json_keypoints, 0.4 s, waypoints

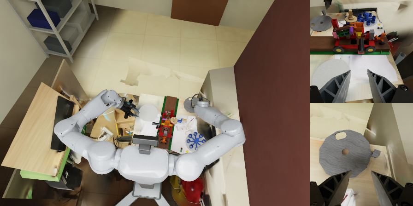R 527 -353 103, 50 -15 -85, -2 -99 16, 33. L 369 109 191, -6 -71 -70, -100 9 0, 28. Camera -155 -47 1355, 48 3 -88, 10 -99 2
{"right": {"points": [467.0, -335.8, 205.1, 527.6, -327.2, 98.5, 526.4, -379.7, 106.8]}, "left": {"points": [376.1, 193.6, 275.4, 345.1, 110.9, 190.8, 392.8, 106.8, 190.9]}}

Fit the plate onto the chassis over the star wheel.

{"right": {"points": [502.1, -352.2, 180.8, 570.0, -364.6, 79.2, 551.2, -413.2, 86.2]}, "left": {"points": [375.8, 193.5, 275.3, 344.7, 110.8, 190.6, 392.9, 106.7, 190.8]}}
